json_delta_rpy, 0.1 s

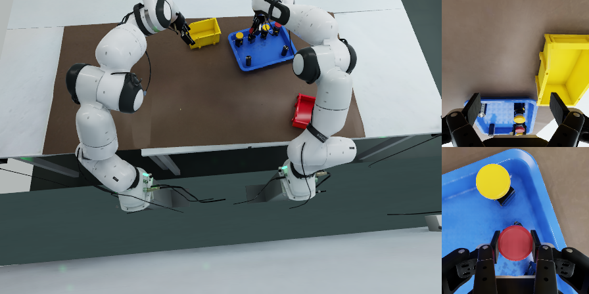R 736 -247 76, 2 29 -96, 99 -10 -1, 40. L 644 77 166, 10 -42 -90, 97 23 0, 87. Camera -243 -16 1138, 30 -2 -95, -6 -100 0

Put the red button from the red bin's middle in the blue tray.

{"right": {"grip": 0.01}, "left": {"position": {"x": 0.1, "y": -0.1, "z": 0.4}, "grip": 1.00}}
